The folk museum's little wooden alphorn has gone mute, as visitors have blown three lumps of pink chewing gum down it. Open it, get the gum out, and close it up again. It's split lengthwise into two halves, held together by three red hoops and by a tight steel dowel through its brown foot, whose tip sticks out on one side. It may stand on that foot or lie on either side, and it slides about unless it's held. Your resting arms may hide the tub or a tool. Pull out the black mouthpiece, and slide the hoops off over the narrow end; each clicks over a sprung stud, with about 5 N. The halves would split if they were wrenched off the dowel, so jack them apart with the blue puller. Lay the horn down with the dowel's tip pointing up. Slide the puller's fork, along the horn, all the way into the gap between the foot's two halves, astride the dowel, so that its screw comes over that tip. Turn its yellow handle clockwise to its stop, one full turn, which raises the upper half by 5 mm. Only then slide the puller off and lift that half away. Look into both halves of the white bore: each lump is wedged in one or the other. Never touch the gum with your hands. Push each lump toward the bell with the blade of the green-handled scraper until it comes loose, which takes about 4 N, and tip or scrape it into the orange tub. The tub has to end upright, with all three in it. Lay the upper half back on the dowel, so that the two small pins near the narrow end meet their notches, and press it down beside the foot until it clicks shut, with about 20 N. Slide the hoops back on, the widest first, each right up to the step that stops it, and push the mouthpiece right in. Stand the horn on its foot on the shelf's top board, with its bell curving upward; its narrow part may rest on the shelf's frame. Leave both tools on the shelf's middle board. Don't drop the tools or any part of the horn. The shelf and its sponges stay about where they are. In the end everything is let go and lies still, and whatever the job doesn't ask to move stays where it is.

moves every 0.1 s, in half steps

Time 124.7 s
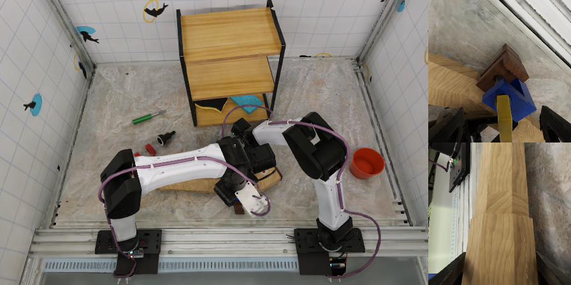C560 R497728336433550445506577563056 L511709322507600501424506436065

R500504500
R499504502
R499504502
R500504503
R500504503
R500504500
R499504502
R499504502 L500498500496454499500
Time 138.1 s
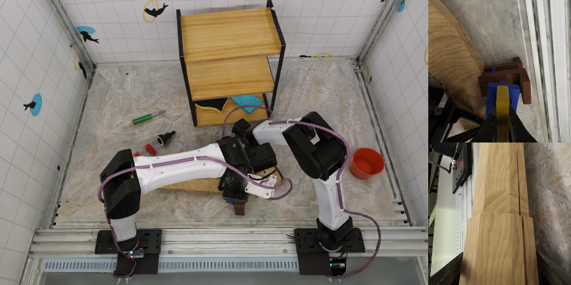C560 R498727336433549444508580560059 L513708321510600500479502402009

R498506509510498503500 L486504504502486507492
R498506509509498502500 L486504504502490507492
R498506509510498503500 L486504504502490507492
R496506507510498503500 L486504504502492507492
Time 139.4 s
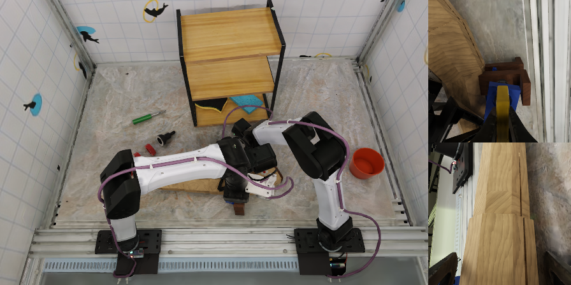C560 R498727336433548444506579561074 L513708321509600501485502401009

R500502503506500500500 L490504502
R500502503507500498500 L490504502
R500502503507500498500 L490504502
R500502503507500498500 L490504502
R500502503507500498500 L490504502
R512496505 L485504503
R525490508504498498500 L479504503
R535480517 L469506502
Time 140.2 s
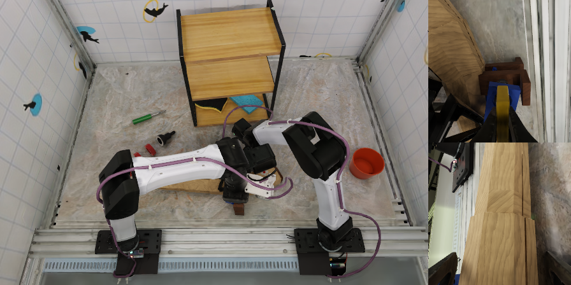C560 R498727336433549444504577563074 L512708321510600501485503401009

R544470525 L461506503
R544456535501504493500 L455506501
R537446540503506497500 L455508501496502505492
R519422548515512507500 L454508498495504506492
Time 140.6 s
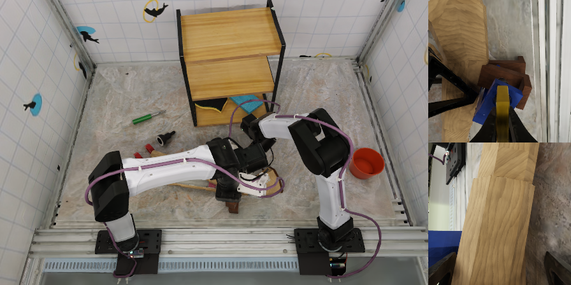C560 R505727340435553446509576564075 L507708323509599505487507401009

R506398558528520516500 L457510492493504505492
R498402548525518516500 L468510485490506505492
R498386546534522521500 L465510483489506504492
R496378539536524526500 L467512483487506502492
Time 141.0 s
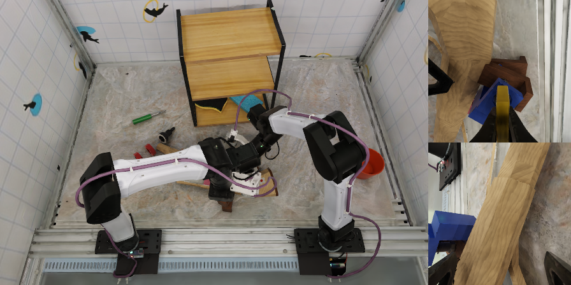C560 R508720346431559458512566574075 L502708324508599507487508401009

R494392529527520523500 L473512482487506502492
R496378536533524529500 L473512482487506502492
R500376537536526531500 L473514482486506501492
R511368528541530532500 L469514481486504501492
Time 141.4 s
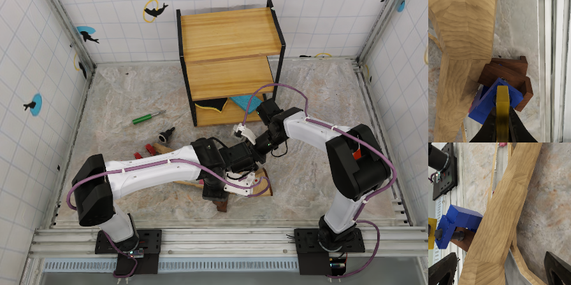C560 R511711348425561474517555582075 L498708324508599508487509401009

R512354529545530536500 L470514482486504501492
R515352526547530538500 L482514482486504501492
R517358523545530536500 L490514481486506501492
R520362517545528536500 L496514480486506501492
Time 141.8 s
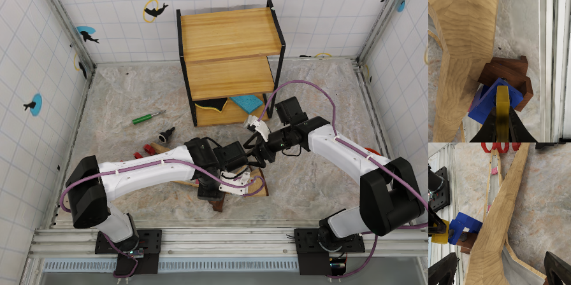C560 R516697351418557499525538589075 L495708324508599508487509401009

R520362514548528536500 L497514479486506501492
R522360511550526537500 L496514480486506501492
R525360508550526537500 L496514480486506501492
R528360508552526537500 L496514480486506501492
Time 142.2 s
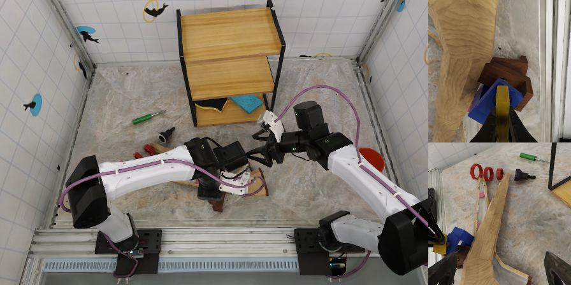C560 R521686352415547522536522591075 L495708324508599508487509401009

R529360503552526537500 L497514479486506501492
R531360498552526537491 L497514479486506501492
R534358495554524538491 L496514480486506501492
R536358492557524538495 L497514479486506501492
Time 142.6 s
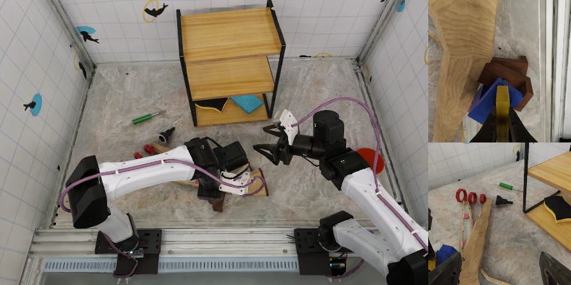C560 R527676353416533543548508587067 L495708324508599508487509401009

R537356487557524538500 L496514480486506501492
R538356483557524538500 L497514479486506501492
R541354480558524539500 L496514480486506501492
R545358475560524538500 L496514480486506501492
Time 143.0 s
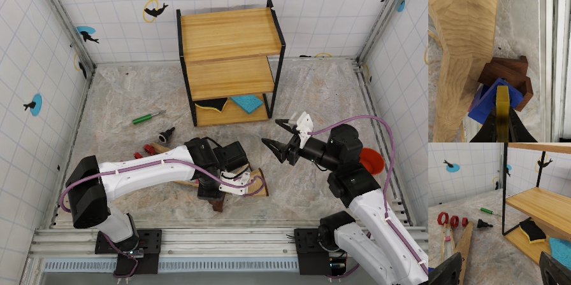C560 R532667353420516558558497581067 L495708324508599508487509401009

R549358471560524538500 L497514479486506501492
R551356465560524538500 L497514479486504501492
R554354459561522539500 L497514479486504501492
R556356453562522538500 L496514480486506501492
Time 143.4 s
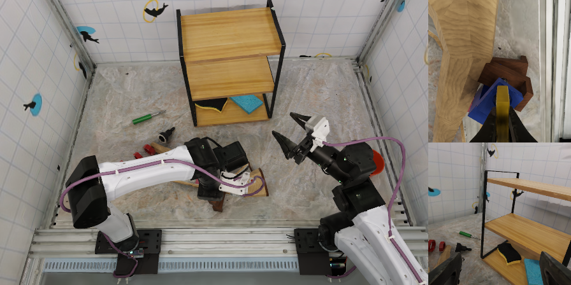C560 R540656352431492572572487568067 L495708324508599508487509401009

R560360449562522538500 L496514480486504501492
R561362441562520538500 L496514480486504501492
R558368439559518535500 L496514480486504501492
R548380438554512533500 L497514479486504501492
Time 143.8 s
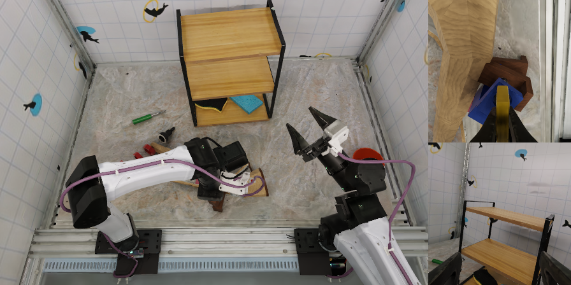C560 R548645350443470577582483554067 L495708324508599508487509401009

R541392437549508529500 L497514479486506501492
R536404436544506525500 L497514479486506501492
R533408436543504524500 L496514480486504501492
R529412435540502521500 L496514480486504501492
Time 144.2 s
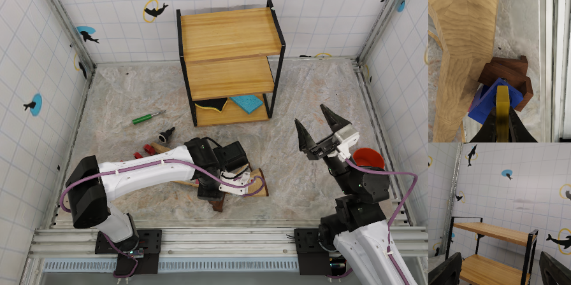C560 R552640348451459577587483546067 L495708324508599508487509401009

R526418438537500518500 L497514479486504501492
R521424439533498517500 L497514479486506501492
R521428439534498516500 L496514480486504501492
R521432439534498516500 L496514480486504501492
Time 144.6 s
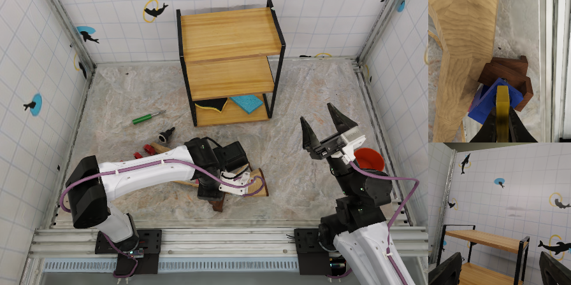C560 R554638347456454577589483541067 L495708324508599508487509401009

R521432439534498516500 L497514479486504501492
R518434439532496515500 L497514479486506501492
R512436439531494513500 L496514480486504501492
R511438441528494511500 L497514479486504501492
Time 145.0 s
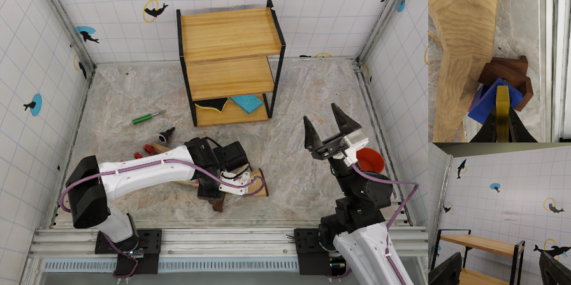C560 R556636347459450576591484539067 L495708324508599508487509401009

R507442443525492511500 L497514479486504501492
R507442443526492509500 L496514480486504501492
R506444444526490509500 L496514480486504501492
R503450450522490508500 L497514479486506501492
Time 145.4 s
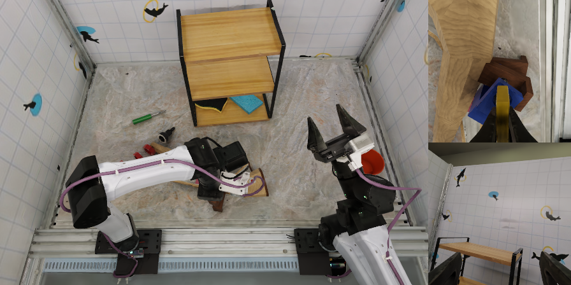C560 R557633344460446574591484537067 L495708324508599508487509401009

R499464465515492505500 L497514479486504501492
R495478478509492502500 L496514480486504501492
R495486488504494501500 L497514479486504501492
R497490492 L497514479486504501492
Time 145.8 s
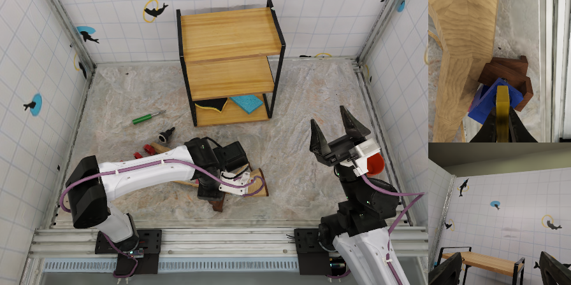C560 R557630340460440569591484539067 L495708324508599508487509401009

R497492495 L497514479486506501492
R498494496 L497514479486504501492
L496514480486504501492
L497514479486504501492
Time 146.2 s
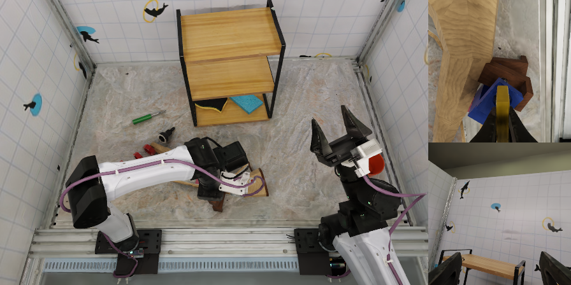C560 R558629339460439569591484539067 L495708324508599508487509401009

R500504503 L497514479486504501492
R500504503 L497514479486506501492
R500504503 L497514479486504501492
R500504503 L497514479486504501492
R499504504 L497514479486504501492
R499504504 L497514479486504501492
R499504504 L496514480486504501492
R499504504 L496514480486504501492
R502520520483502501500 L497514482484506500492
R503538537469502505500 L497512485482506500492
R502550549457502508500 L499512489482506500492
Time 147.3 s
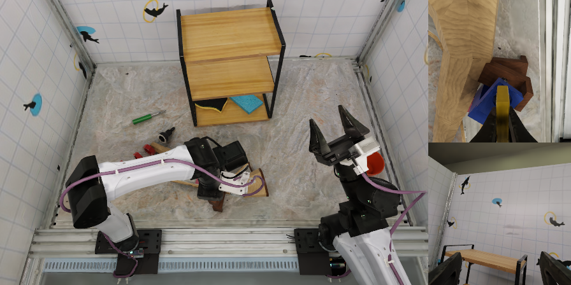C560 R557631341459444572590486541067 L495708324508599507487508401009

R506558555449504514500 L498512493480504499492
R506564558444504516500 L500510497480504499492
R505570562440506517500 L500510500482502500492
R505576562438508518500 L503508500484502500492
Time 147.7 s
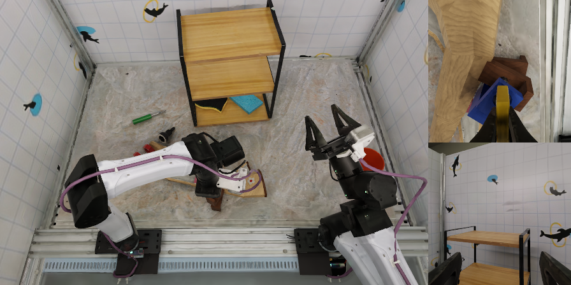C560 R556638347461460583590501543067 L493708326508600504488505401009

R503578558438508518500 L508506499484504500492
R504576551439508516500 L513504498486504498492
R504574548442510516500 L514500496487504497492
R500572543442510516500 L518498494488504495492
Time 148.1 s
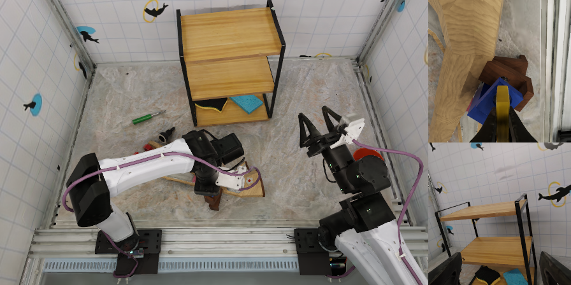C560 R555647354463483592590519539067 L492708327505600502488503401009

R497572537442510516500 L521496494488504492492
R498570533443512517500 L528496492488506490492
R498570530444512516500 L539492491489506482492
R496570526444514516500 L542492491489506482492
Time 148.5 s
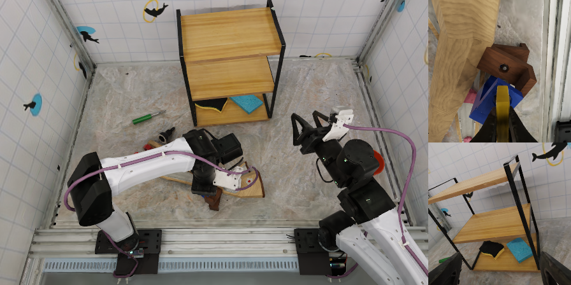C560 R553657358466508594589534530067 L489708327499600502489502401009

R493568523444514516500 L546492492490506481492
R490566518447514515500 L551492493490506478492
R490566515447514515500 L551492493490506478492
R490566512447516515500 L548492494493504478492
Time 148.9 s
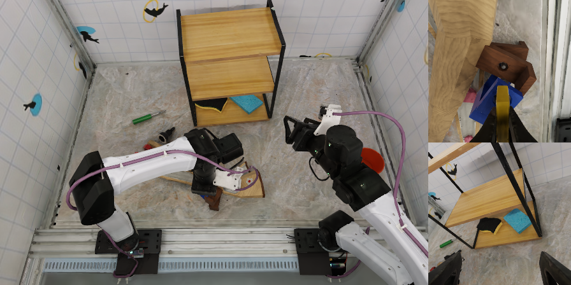C560 R550667361467532589588545516067 L489708327498600501487500401009

R488562511449518514500 L546492495493502478492
R485562508449518514465 L545492494493502478492
R482562506449518514465 L539492494494500479492
R482562503448518511482 L531492495496500483492
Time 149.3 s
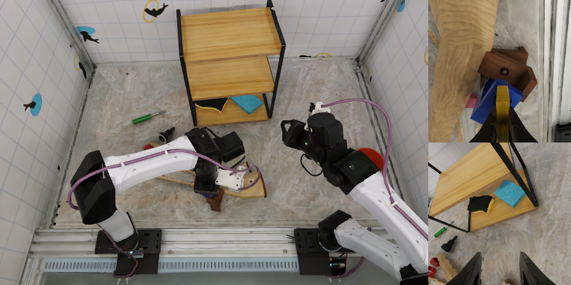C560 R546677362470554579586551497032 L492708327504600499487499401009

R476562500448518511500 L524492494498500487492
R473558495450518512500 L510494495
R470560495447518513500 L502494494
R468562491447518513500 L498496496
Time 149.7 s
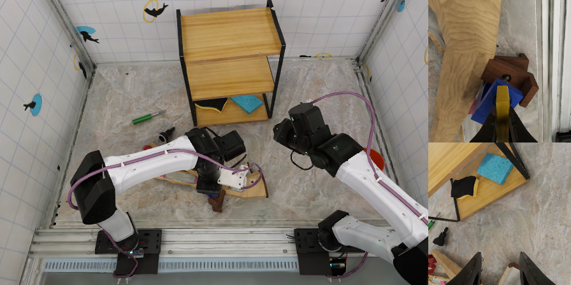C560 R542685363474571565583551477032 L494708326507600498486499401009

R465564488446516511500 L497496497
R462564483446516511500 L497496497
R462562483444516510500 L497496497
R462562480444518510500 L497496497
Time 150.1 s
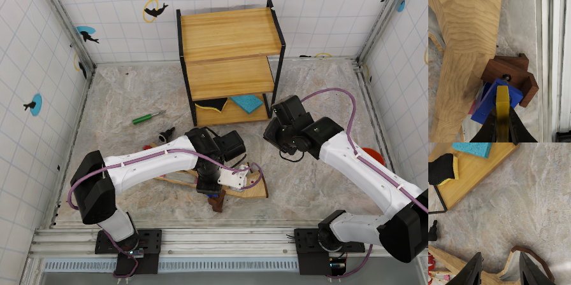C560 R536693362474584547579546459032 L494708326507600498486499401009

R461562477443518509500 L498496499
R460564473443518509500 L498496499
R458564472441518507500 L500496500
R458564469441518507500
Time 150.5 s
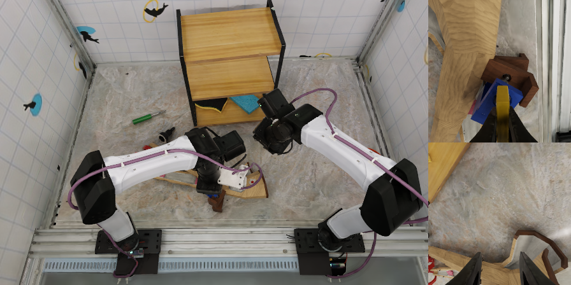C560 R529701361473593526573537443032 L494708326507600498486499401009

R462560467442518506500
R474546469454514505500
R478540470458512503500
R481536470462512502500
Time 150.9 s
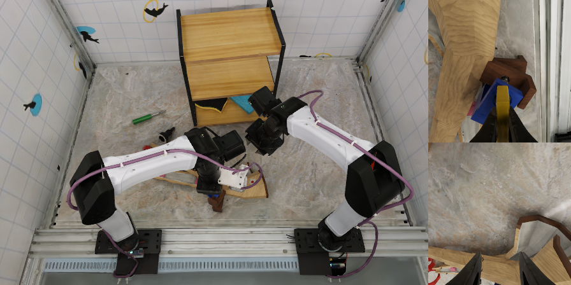C560 R523706360471595511568529433032 L495707326508600497487498401009

R481536473463512500500 L496500505
R487538473464510498500 L495500503
R492532475470508498500 L495500503
R494530479473506498500 L496500505
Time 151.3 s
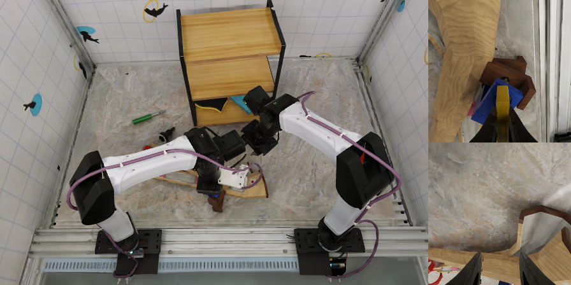C560 R520709359470595502566523428032 L495707326509600497487498401009

R496528480474506496500 L496500505
R494532482474506496500 L495502503
R496534480475506495500 L495502503
R498530480477506496500 L495502503
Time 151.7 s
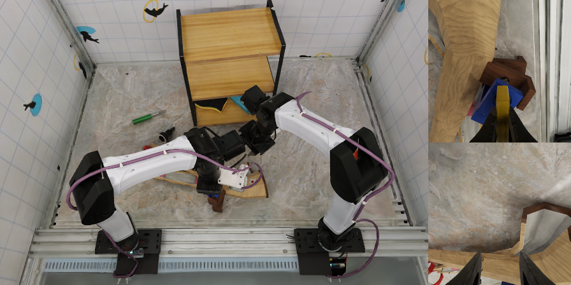C560 R519711359469595498565519426032 L495707326509600497487498401009

R501524480480504496500 L496502505
R504520480483504496500 L495502503
R506520481484504494500 L496500502
R507520480484504494500
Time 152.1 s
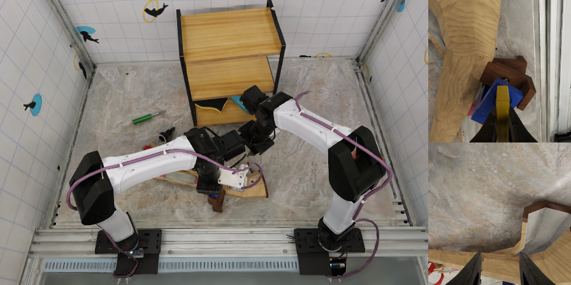C560 R518711359469595496564518425032 L495707326509600497487498401009

R507520480484502494500
R507518482485502495500
R505510488490502497500
R502504494
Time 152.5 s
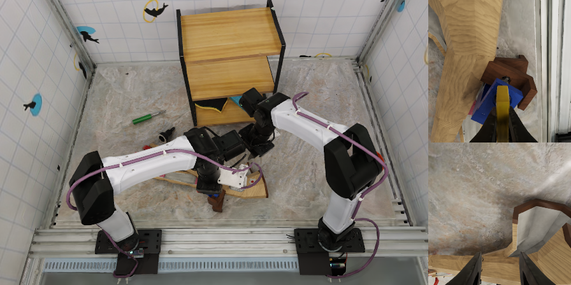C560 R519714357471595490564512424032 L495707326509600498487499401009

hold
hold
hold
hold
R500520494495498496500
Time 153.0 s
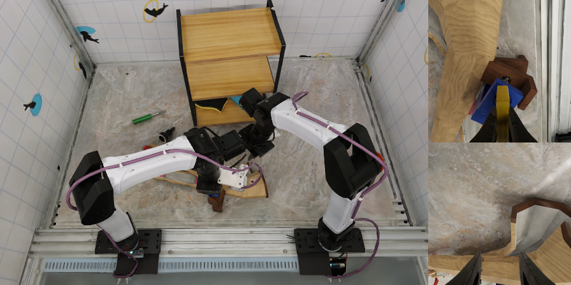C560 R519714356471595490564511424032 L495707326509600498487499401009

R499538486491496492500
R495562478485494487500
R492574472480492486500
R494558476485492487500
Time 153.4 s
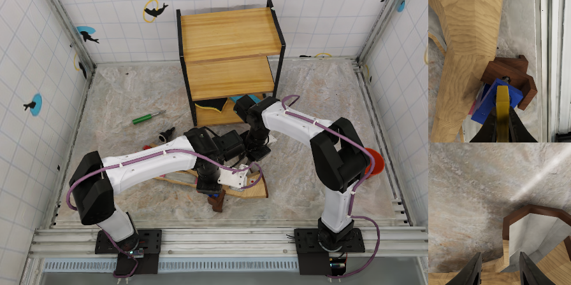C560 R518723354478595480566500425032 L495707326509600498487499401009

R496544483489494491500
R495532490492496493500
R497520495495496496500
R497512497
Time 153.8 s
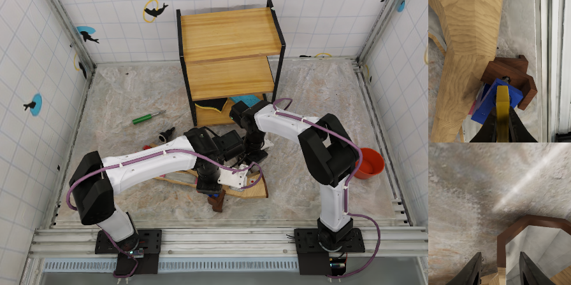C560 R518728352482595475567494426032 L495707326509600498487499401009

R498504496
hold
R498500496
hold
R500500497500498500486
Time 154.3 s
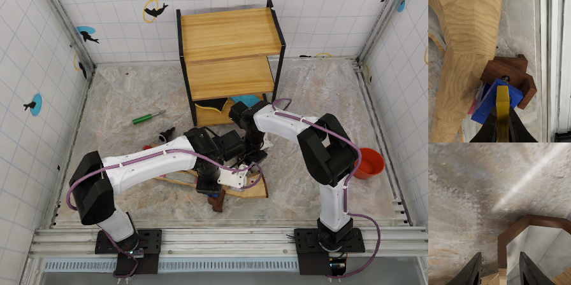C560 R517728352482595475567494426029 L494707326508600497487499401009

R501500498500498500486
R501500498500500500492
hold
hold
hold
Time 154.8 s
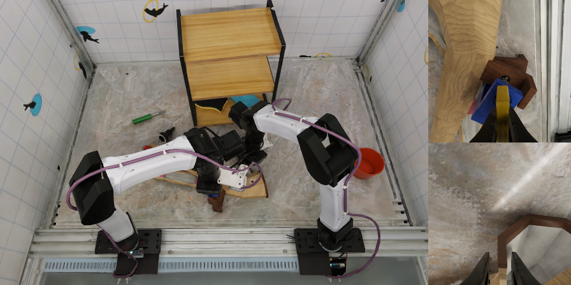C560 R517728352482595475567494426019 L494707326508600497487499401009

R501502498500500500482
R501502498500500500482
R499502502502500501493
R499502504502500501493
R499502504502500501493
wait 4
L496502502
L490502502500498500492
L485502503499496502492
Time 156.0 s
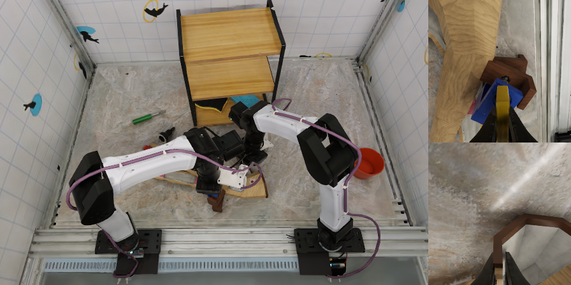C560 R518728351482595474567493427008 L494707326508600498487499401009

L478504505499494502492
L469506508499492502492
L464508508497490503492
L472508505497492503492
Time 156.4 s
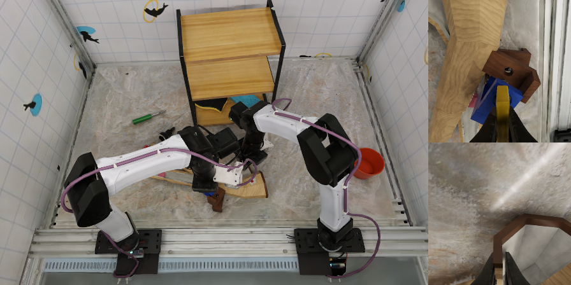C560 R518728351482595474567493427008 L491707327509600498491499400009

L476510503497494503492
L476512503497494503492
L473512503497494503492
L479510503499494502492
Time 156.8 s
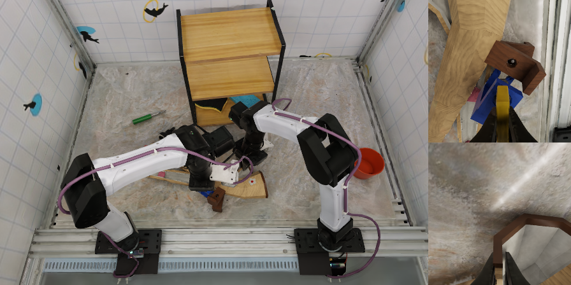C560 R518728351482595474567493427008 L489707328508600498494498400009

L479508503
L478510505497494503492
L482510506497494503492
L486510501
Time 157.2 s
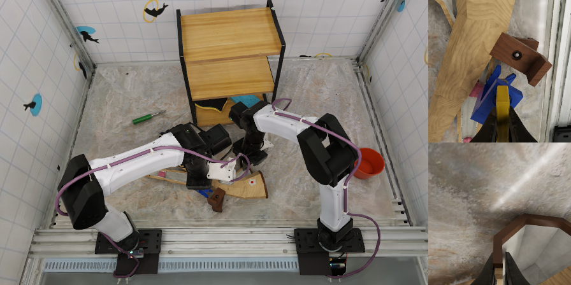C560 R518728351482595474567493427008 L487707329508600498496499400009

L490510497
L490510497
L490510497
L490510497
L491508498
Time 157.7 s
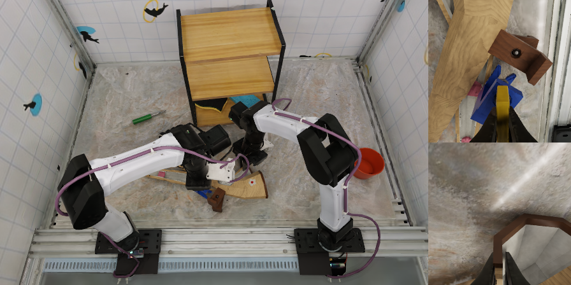C560 R518728351482595474567493427008 L486708329507600498496498400009

L496506499
L497502500
hold
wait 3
R500500500502500501523 L497490495
